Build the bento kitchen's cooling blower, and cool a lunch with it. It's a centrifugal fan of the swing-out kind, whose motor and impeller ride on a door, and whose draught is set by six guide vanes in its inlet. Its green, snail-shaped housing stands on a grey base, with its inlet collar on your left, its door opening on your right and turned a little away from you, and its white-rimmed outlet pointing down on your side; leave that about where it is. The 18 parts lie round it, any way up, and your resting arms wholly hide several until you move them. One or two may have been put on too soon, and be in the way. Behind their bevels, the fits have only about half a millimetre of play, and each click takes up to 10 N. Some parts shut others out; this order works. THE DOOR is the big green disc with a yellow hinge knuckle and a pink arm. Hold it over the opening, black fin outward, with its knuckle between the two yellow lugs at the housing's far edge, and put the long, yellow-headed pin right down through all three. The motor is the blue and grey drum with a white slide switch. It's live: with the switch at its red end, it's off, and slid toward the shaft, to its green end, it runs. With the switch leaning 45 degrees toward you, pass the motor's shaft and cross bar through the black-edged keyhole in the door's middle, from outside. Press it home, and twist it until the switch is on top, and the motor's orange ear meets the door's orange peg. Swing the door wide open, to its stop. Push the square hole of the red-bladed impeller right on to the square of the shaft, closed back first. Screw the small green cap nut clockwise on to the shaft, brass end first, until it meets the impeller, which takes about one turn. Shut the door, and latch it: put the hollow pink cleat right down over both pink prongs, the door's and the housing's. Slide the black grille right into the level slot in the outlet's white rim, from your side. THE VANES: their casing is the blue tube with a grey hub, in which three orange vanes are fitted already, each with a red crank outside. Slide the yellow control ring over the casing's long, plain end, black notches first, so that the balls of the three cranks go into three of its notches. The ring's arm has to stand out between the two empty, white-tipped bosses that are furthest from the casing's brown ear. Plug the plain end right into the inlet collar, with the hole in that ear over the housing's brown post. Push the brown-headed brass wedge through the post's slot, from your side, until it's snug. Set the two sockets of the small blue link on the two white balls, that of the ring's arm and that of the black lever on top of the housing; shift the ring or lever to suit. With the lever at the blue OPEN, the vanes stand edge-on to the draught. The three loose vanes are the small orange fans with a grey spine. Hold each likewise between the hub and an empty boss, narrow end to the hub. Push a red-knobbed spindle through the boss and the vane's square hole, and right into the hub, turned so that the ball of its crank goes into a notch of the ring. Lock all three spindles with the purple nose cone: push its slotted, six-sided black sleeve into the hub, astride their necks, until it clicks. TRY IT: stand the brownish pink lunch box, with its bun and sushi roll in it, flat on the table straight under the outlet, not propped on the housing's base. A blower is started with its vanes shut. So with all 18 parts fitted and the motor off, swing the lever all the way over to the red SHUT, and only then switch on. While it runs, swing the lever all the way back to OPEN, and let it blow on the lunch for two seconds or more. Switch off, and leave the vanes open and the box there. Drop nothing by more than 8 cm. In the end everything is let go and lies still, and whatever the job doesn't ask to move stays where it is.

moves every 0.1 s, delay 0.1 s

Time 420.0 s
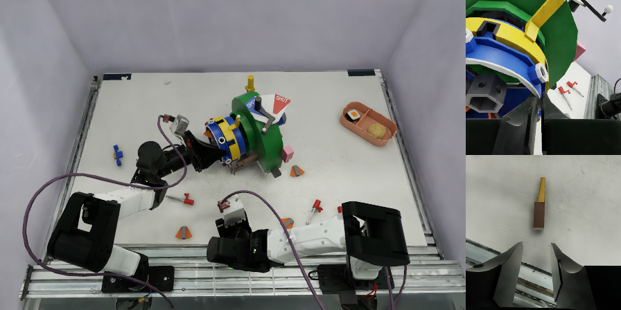C559 R494729330473562574594499535033 L490690374589495545536446424005

hold
hold
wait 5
R496502503 L501499501
R493504507500499501500 L503498502501499500496
R492506511 L504498503
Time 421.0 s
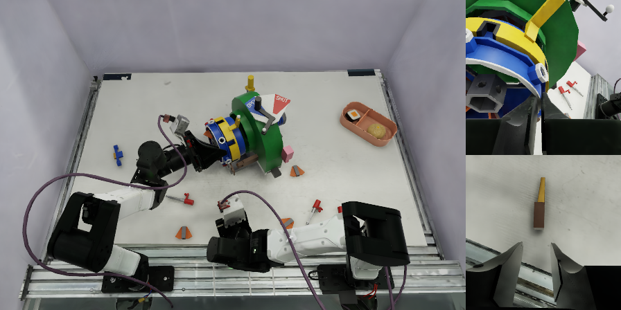C559 R494729331473562574594499535033 L490690374589496545536446424005

R491509513 L505498503
R490512513 L502499503
R490512511 L500501504
R490509508 L499502503
R490508507 L499503503
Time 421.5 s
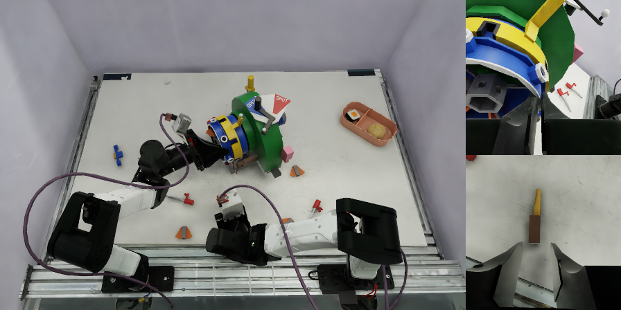C559 R494732336474562574594498535033 L492689374589495545535446423005

R491508506 L499503503
R491509507 L499502503
R492508506 L499502502
R493508506 L500502502
R494508505500500502500 L500502501
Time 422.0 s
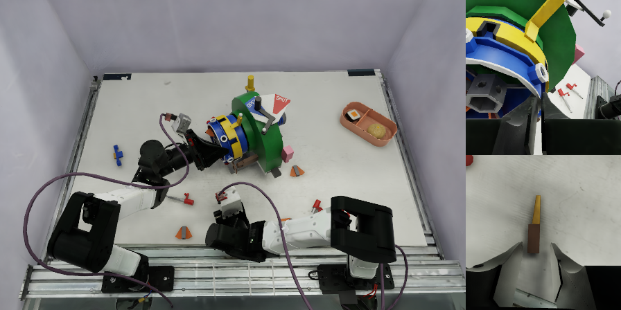C559 R493734338474562574594498535033 L491689375589495545536446424005

R494507504 L500502501
R494506502 L500502501
R494504501 L500502500
R494503501 L500502500
R495503501
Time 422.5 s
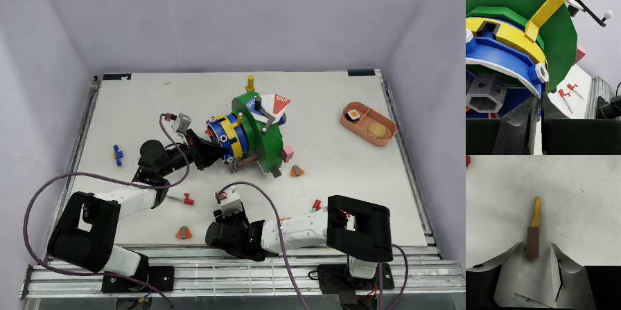C559 R492735339474562574594498535033 L491689375589495546536446424005

R495502501
R497501501
R498500501
hold
hold
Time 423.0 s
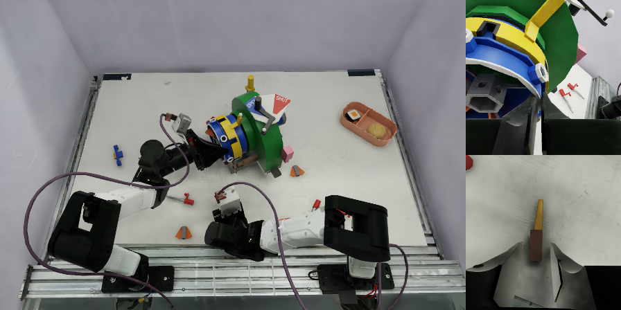C559 R491736340473561574594499535033 L491689375589495546537446424005

hold
hold
R500500499500500499467 L501500500
R500500499500500499467 L502500501
R500500500500500499479 L503500501
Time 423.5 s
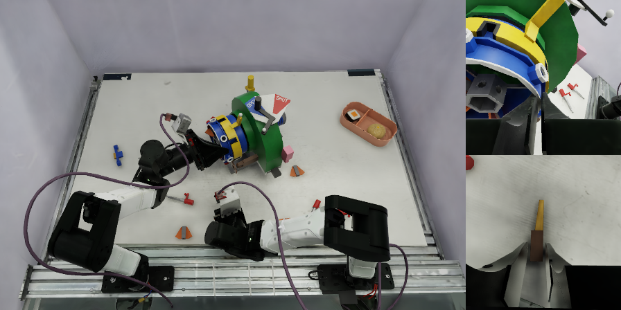C559 R491736340472561574594500535017 L491689375589495546537446424005

R500500500500500500488 L503500502
R501500499500500499488 L504498502
R502501499500500499488 L504497503
R502496499 L504497503
R503493499499500498490 L503498502
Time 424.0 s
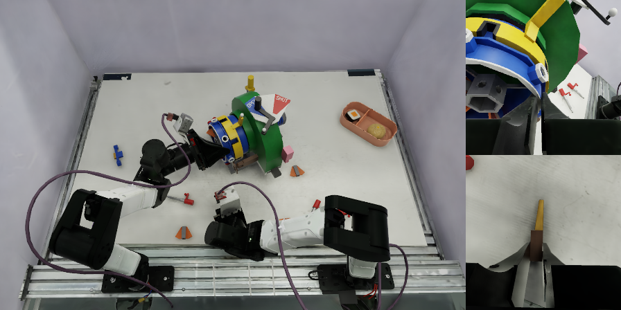C559 R491736340472561574594500535013 L492690375589496545536446424005

R503491499 L503498502
R502488499 L503498502
R501485499 L503498502
R499483500500500501490 L503499502
R497480500 L502499501
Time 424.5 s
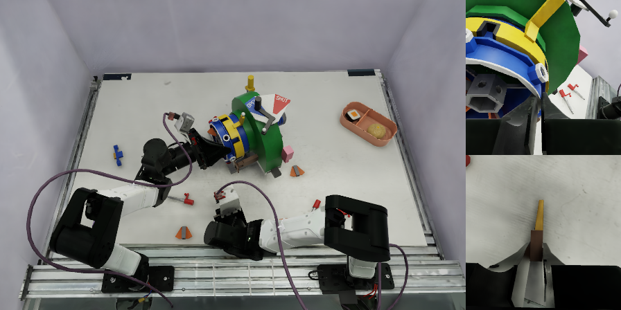C559 R492735339475563574594497535013 L493690376589496545536446424005

R496480500501500504490 L502499501
R494480501501500504490 L502499501
R493481501501500505490
R493481501501500505490
R493482501501500505490
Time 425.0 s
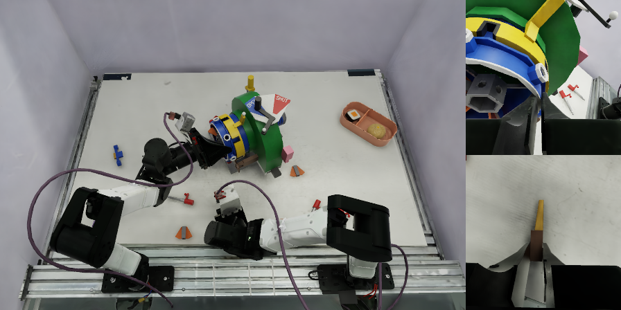C559 R493735339476563573593495535013 L493690376589495546536446424005

R493482501501500505490
R493483501501500505490
R495489501501500504490
R498497500
hold
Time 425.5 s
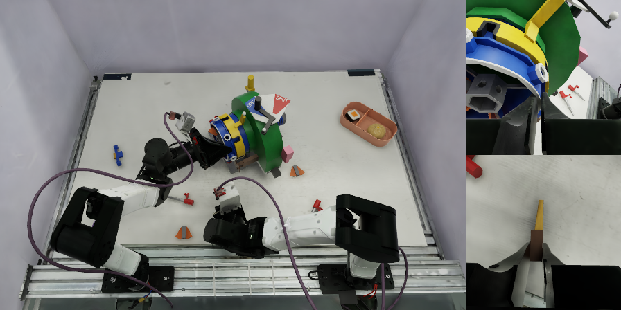C559 R491730340472561574594500535013 L494690376589495546536446424005

R501503500
R501503500
R501503500
R501503500
R501503500
R500502500
R501502500
R501502500
R500502500
R501503500
R501503500
R501503500
R502503499
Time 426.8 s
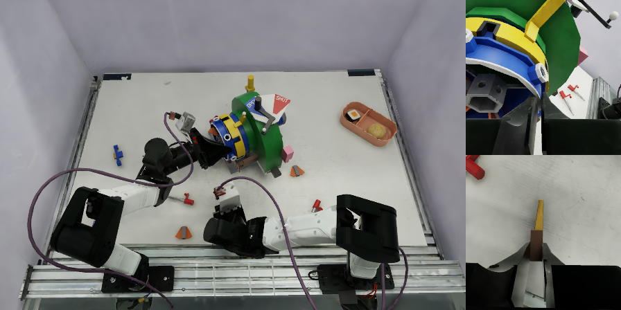C559 R491729340472561574594500535014 L494690376589495546536446424005

R502503499
R502503499
R502503500
R502502500
hold
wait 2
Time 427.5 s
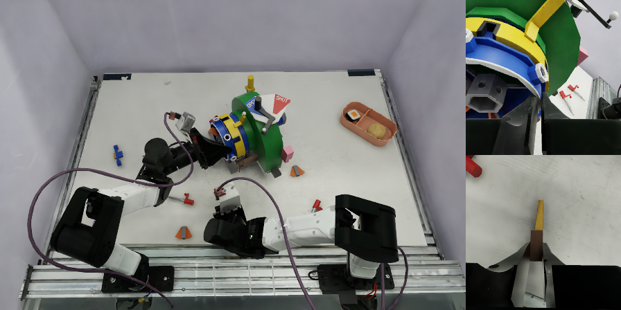C559 R491730340472561574594500535014 L494690376589495546536446424005

hold
R507489505501498499490 L501500501
R515479509502496499490 L503500502
R524468510504494500490 L504500502501499500496
R528457510505494503490 L504500503
R528454508506493505490 L504499502
R528458505506493505490 L504499503
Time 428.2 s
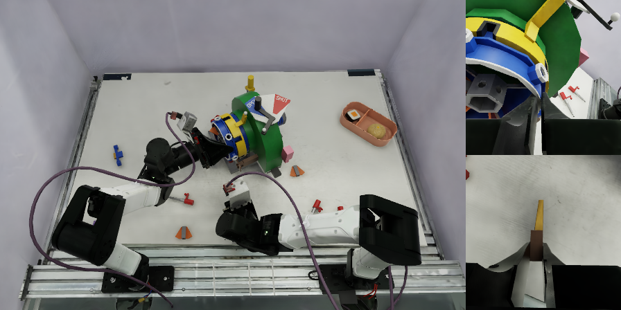C559 R499723342471558576592497538014 L495690377589495546537447424005

R530464504506492504490 L504499503
R528469504506493504490 L503500503
R518477503504494503490 L502499502
R506483510503495503490 L502499502
R497488515502495503490 L502499502
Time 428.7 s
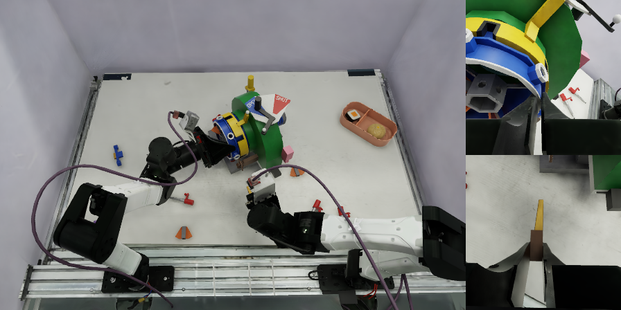C559 R511711344464550579590498543014 L496690377589495546537447424005

R495492518501496503490 L503499502
R492491516501496504490 L502499502
R490491510500495504490 L502499502
R489493509500496504490 L502499501
R489494508500497504490 L502499501
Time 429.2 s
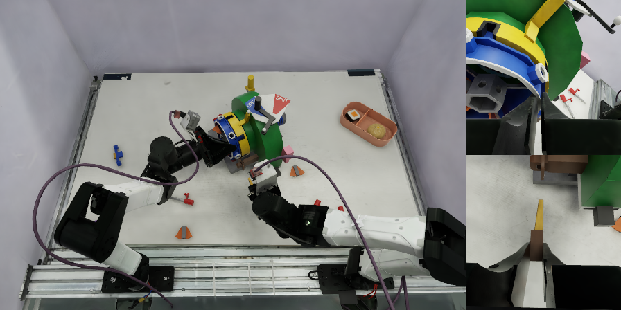C559 R512709350463549579590497543014 L497690378589495546537447424005

R489494510500498504490 L502499501
R489493511500499504490 L503499501
R489491512500499504490 L503499501
R488489510500499505490 L503499501500501500496
R487485507500498506490 L502499501
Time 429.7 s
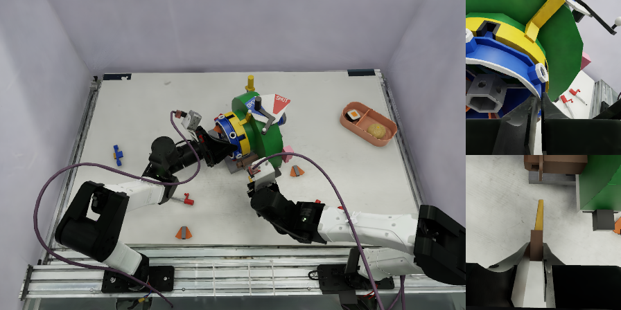C559 R512712352466551579590495543014 L498690378588495547537447424005

R486483506501498507490
R485481505501498507490
R486482505501498507490
R486482505501498507490
R489485504501498506490
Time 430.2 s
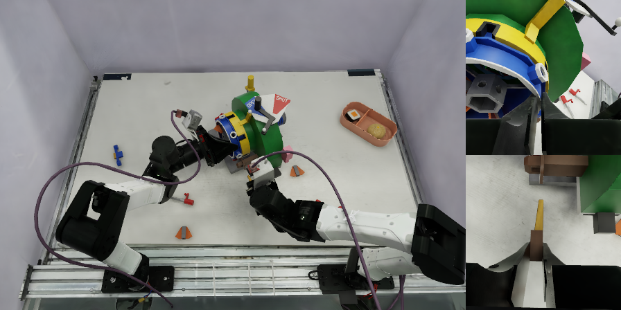C559 R511711353465550579590496543014 L498690378589495546537447424005

R493491502501499504490
R497496500
R499498500
hold
hold
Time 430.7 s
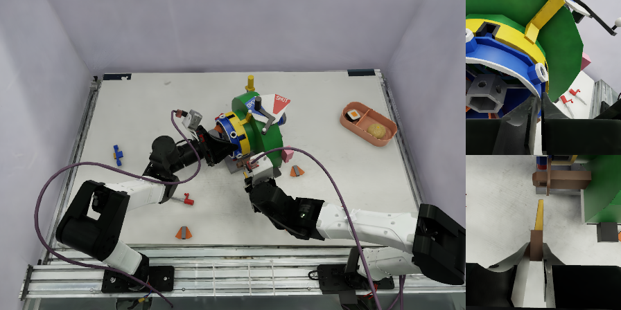C559 R509709354462548579590500544014 L498690378589495546537447424005

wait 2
R499498502
R498498505502500501490
R497498506
R498500507
R499503506
R499504505
R499505505
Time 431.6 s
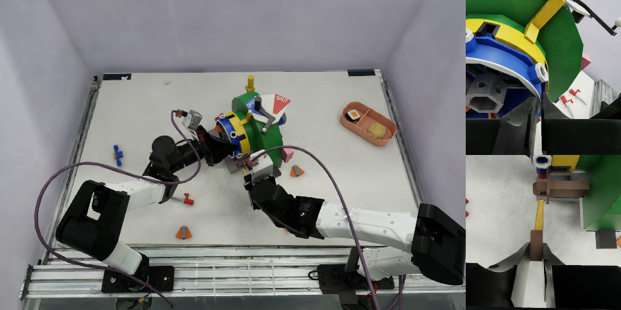C559 R508707356461546580590501544014 L498690378589495546537447424005

R499504504
R499503505
R498503505
R498503504
R499503502
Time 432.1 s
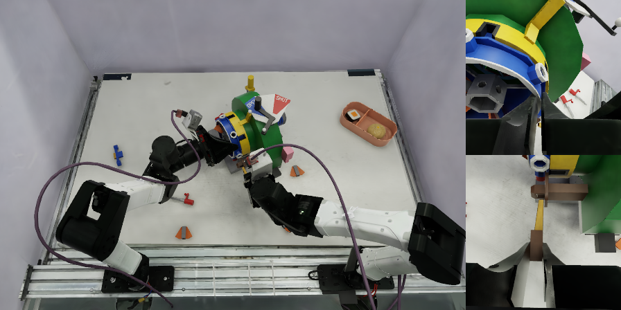C559 R508707357461546580590500544014 L498690378589495546537447424005

R500503501
R500503501
R500502501
R500502501
hold
hold
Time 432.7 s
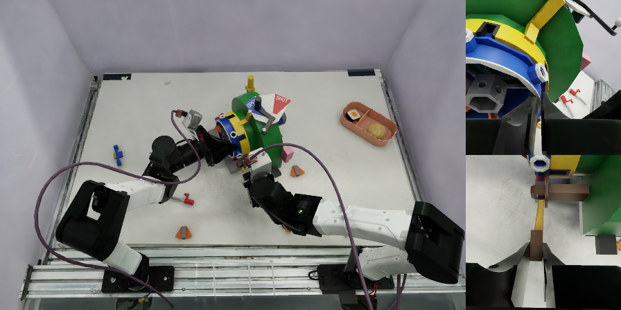C559 R508708358461547580590500544014 L498690378589495546537447424005

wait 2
R499499501501501501490
R499499501
R499499502
R500500502502501501490
R500500503
R500500503
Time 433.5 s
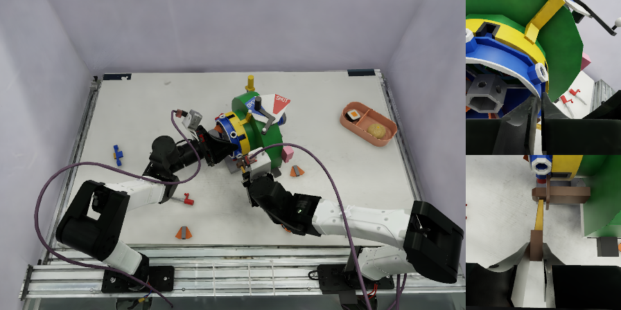C559 R507708358460545580590501544014 L498690378589495546537447424005

R501502503
R502503504
R501502505
R501501505
R501500505
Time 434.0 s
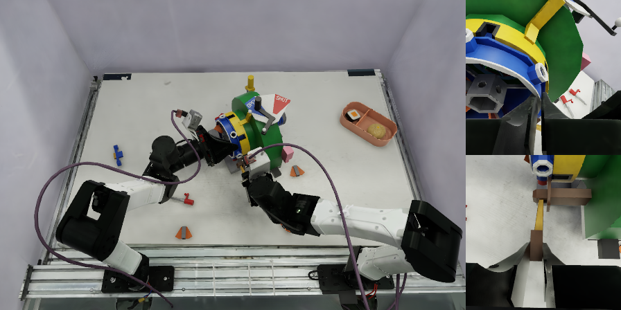C559 R506708359461545580590500544014 L498690378589495546537447424005

R501499503
R501499501
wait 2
R499499503500500500490
R497499506
R496499508
R495499508499499499490
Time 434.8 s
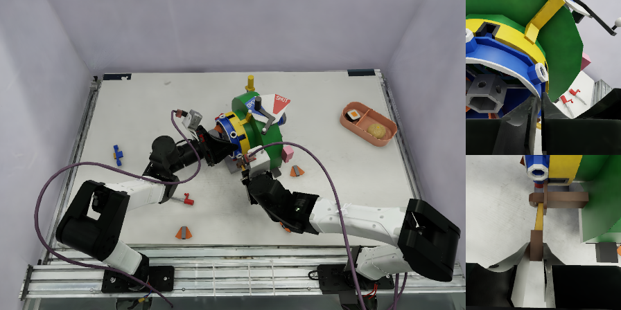C559 R506709360461545581590500543014 L498690378589495546537447424005

R495499508
R500500500500500500490
R500500500500500500490
hold
hold
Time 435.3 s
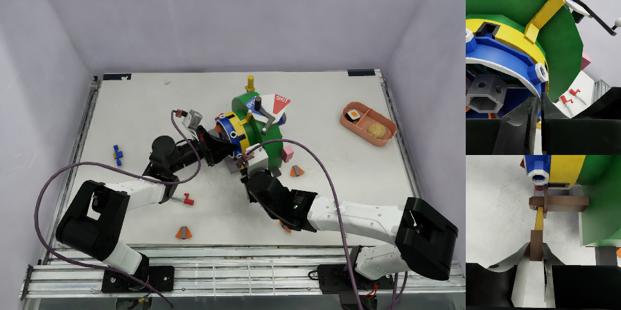C559 R506708361462546580590499544014 L498690378589495546537447423005

R500501499
R500501498499501500490
hold
R499501498498501500490
R499500499
R498500500
R497500501
R497500502
R497500503
R497500503
R497500504
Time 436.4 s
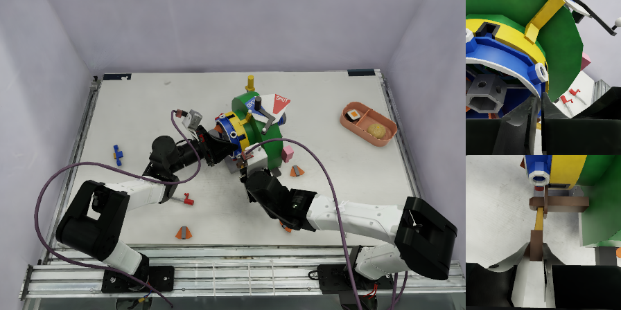C559 R506708361462547580590498543014 L498690378589495546537447423005

R497500505
R497500505
R497500504
R497500504
R497500504
R497500504
R497500504
R497500504
R497501504
R499501502
R500502499498501500490
R501501497
R501501495
R501501495
R501501495
R501501496
R501501496
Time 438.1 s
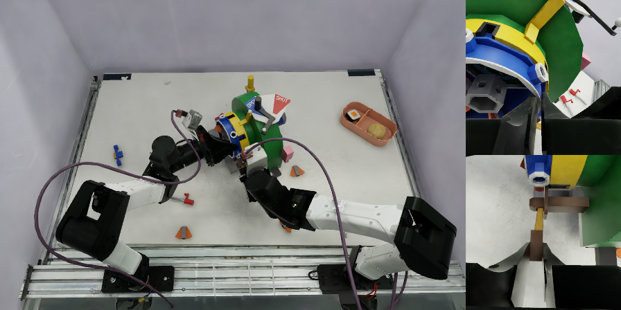C559 R506708361462547580590499543014 L498690378589495546537447423005

R501501496
R502501497
R502501498
R502501498
R502501499
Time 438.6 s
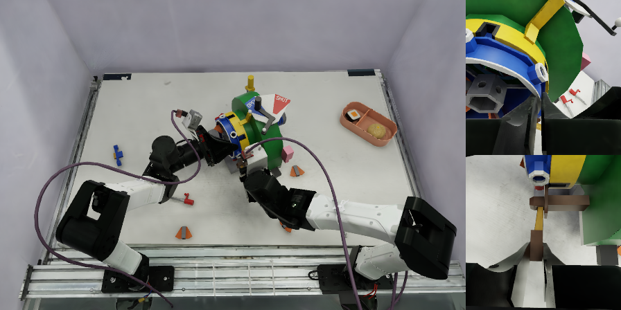C559 R506708361463548580591500542014 L498690378589495546537447423005

R502501499
R502501499
R502501499
hold
hold
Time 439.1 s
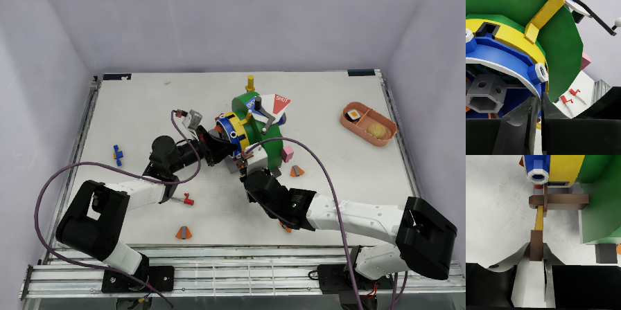C559 R506708361463548580591499542014 L498690378589495546537447423005

hold
R500501500498498499490
R500500500497497499490
R499500499497497499490
R498500499497497499490
R498500500498497500490
R498501500
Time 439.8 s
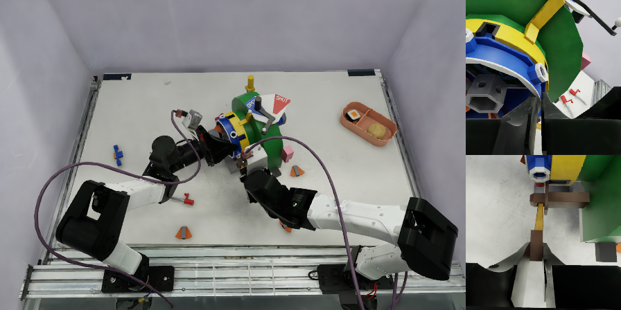C559 R506708360463550578590499543014 L498690378589495546537447423005

R498501501
R498501500
R498501500
hold
hold
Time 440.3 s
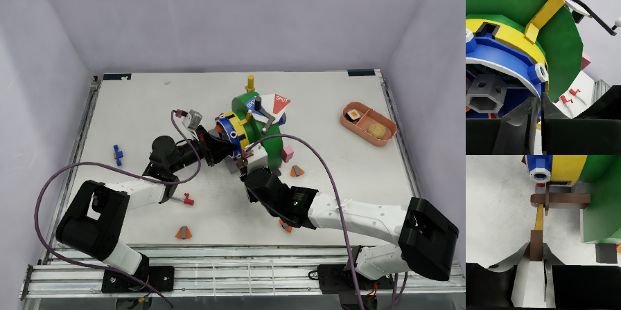C559 R506708360462550577590500544014 L498690378589495546537447423005

hold
R499500500
R499499501
R498499502
R498499503
R497499504
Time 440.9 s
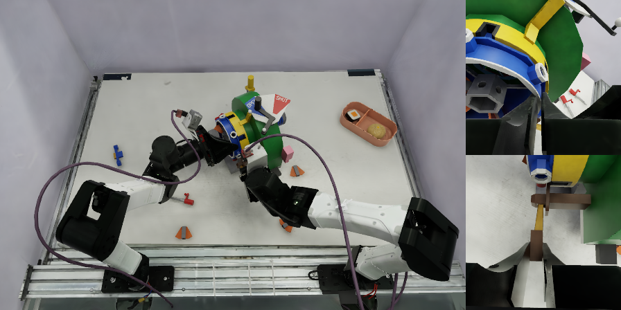C559 R506708360461551577589500545014 L498690378589495546537447423005

R497499504
R496500504
R496500504
R496500505
R496500505
